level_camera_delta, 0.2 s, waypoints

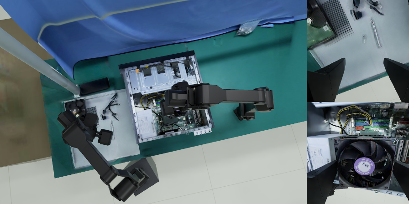R 113 911 130, -24 97 -2, 95 24 21, 77. L -252 994 21, 3 100 3, 98 -2 -21, 60. Camera 1140, 1 99 17, 100 -1 0

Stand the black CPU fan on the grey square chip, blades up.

R487552492500501485459 L500500500500500500501
